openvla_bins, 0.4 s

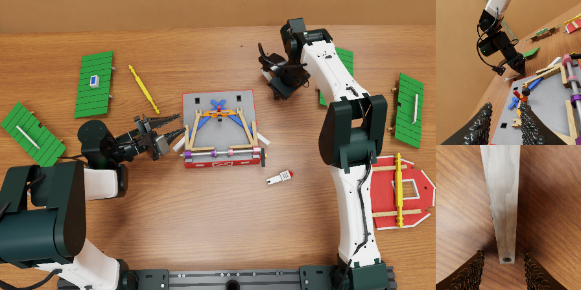R 193 -157 885, -6 29 96, 74 -63 24, 36. L -94 -50 690, 89 -42 20, 34 88 33, 28. Camera 789, 0 -35 -94

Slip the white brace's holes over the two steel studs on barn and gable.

128 129 136 129 128 128 94 128 128 128 127 128 128 73
